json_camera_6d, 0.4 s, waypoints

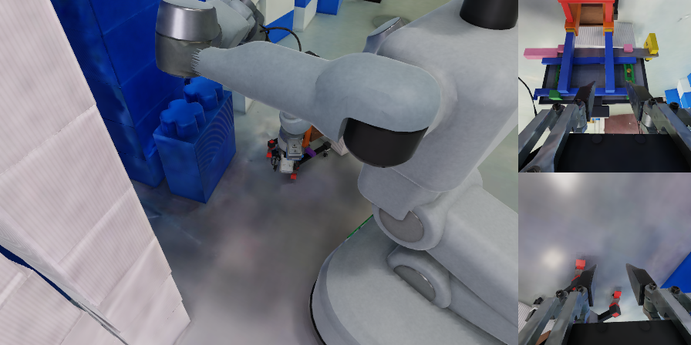R 78 -9 1179, -10 50 86, -100 -4 -9, 39. L 92 -352 1098, 53 16 83, -63 -59 51, 39. Camera 1000, 0 -67 -75
{"right": {"position": [0.078, -0.009, 1.179], "rotation": [0.015, 0.864, -0.504, -0.995, -0.036, -0.092], "gripper": 0.039}, "left": {"position": [0.092, -0.352, 1.098], "rotation": [-0.570, 0.793, 0.215, -0.625, -0.588, 0.513], "gripper": 0.039}}

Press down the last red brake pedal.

{"right": {"position": [0.079, -0.006, 1.175], "rotation": [0.035, 0.860, -0.509, -0.994, -0.021, -0.103], "gripper": 0.040}, "left": {"position": [0.092, -0.352, 1.098], "rotation": [-0.570, 0.793, 0.215, -0.626, -0.589, 0.511], "gripper": 0.040}}
